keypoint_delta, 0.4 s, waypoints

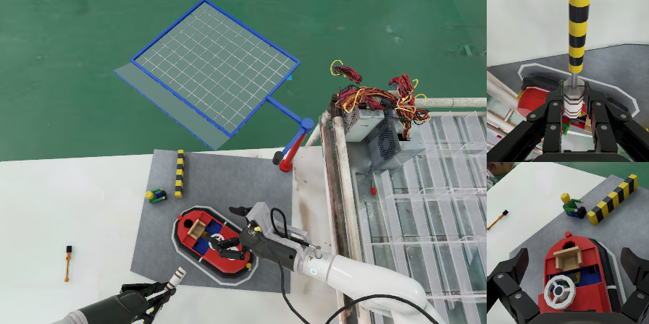R -39 765 115, -80 47 38, 57 35 75, 98. L -162 839 -48, 54 80 25, -76 35 54, 22. Camera 918, 4 94 34, 100 -4 0

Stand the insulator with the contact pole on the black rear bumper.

R500502499497499495502503502 L502487517523483502492490541
